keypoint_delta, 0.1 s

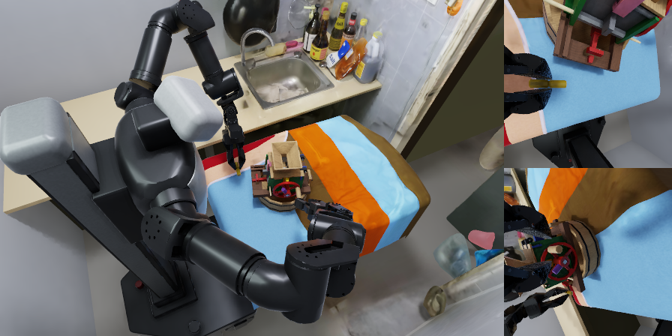R 177 953 527, -25 68 69, -95 -29 -6, 39. L -65 1054 740, 10 87 -48, -97 -2 -23, 15. Camera 1146, 0 82 57, 100 0 0

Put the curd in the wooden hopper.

R500500500504501500496499499 L521453491497501505489501499
